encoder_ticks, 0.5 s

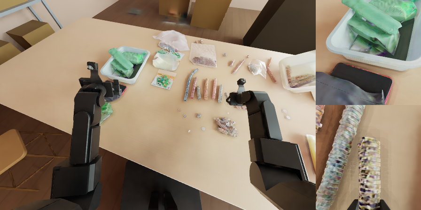R joints -10 22 -12 -80 -21 11 67, 557 -407 31, 48 -1 -88, -6 -100 -2, 17. L joints 1 -10 2 114 3 1 -51, 561 265 196, 91 8 -41, 4 -99 -12, 99. Torso joints 60. Base. Camera 218 25 562, 50 0 -86, -1 -100 0
1938,2300,1915,1134,1806,2169,2806,17,2064,1936,2072,3350,2078,2058,1471,99,60,0,0,2048

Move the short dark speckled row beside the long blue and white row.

1920,2274,1929,1063,1839,2112,2868,3,2064,1936,2072,3350,2078,2058,1471,99,60,0,0,2048
